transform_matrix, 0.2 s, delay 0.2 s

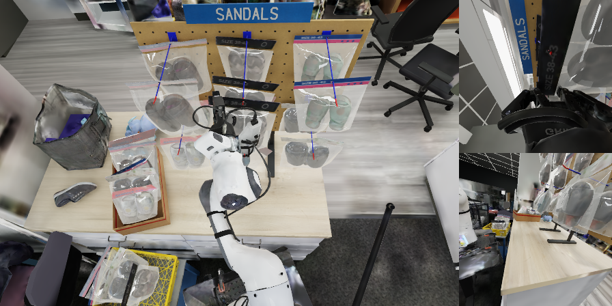R 564 -119 801, 98 -20 -1, 1 10 -100, 43. Camera 10 -1 1447, 48 -12 -87, -35 -94 -6
matrix: -0.199 0.007 0.980 0.564 -0.975 0.099 -0.199 -0.119 -0.098 -0.995 -0.013 0.801; gripper: 0.043

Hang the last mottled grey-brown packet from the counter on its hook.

matrix: -0.198 0.006 0.980 0.593 -0.975 0.100 -0.198 -0.132 -0.099 -0.995 -0.014 0.795; gripper: 0.003
